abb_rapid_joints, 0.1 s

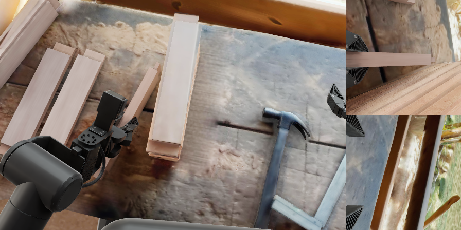R joints 10 -9 -18 -117 8 45 36, 484 -348 158, 80 17 -57, 23 -97 3, 108. L joints 23 21 -11 -131 21 65 10, 323 173 54, 54 -16 -82, -29 -96 0, 24. Camera 152 26 922, 23 4 -97, 17 -99 0
T_ROB_R: MoveAbsJ [10.4,-9.0,-18.4,-117.0,7.6,44.9,35.9], vmax, fine, tool0;
T_ROB_R: g_MoveTo 108.0;
T_ROB_L: MoveAbsJ [22.9,21.4,-10.6,-130.6,21.5,64.6,10.0], vmax, fine, tool0;
T_ROB_L: g_MoveTo 24.2;

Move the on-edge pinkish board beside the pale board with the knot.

T_ROB_L: MoveAbsJ [22.9,21.2,-9.8,-132.7,22.1,66.9,10.3], vmax, fine, tool0;
T_ROB_L: g_MoveTo 0.1;
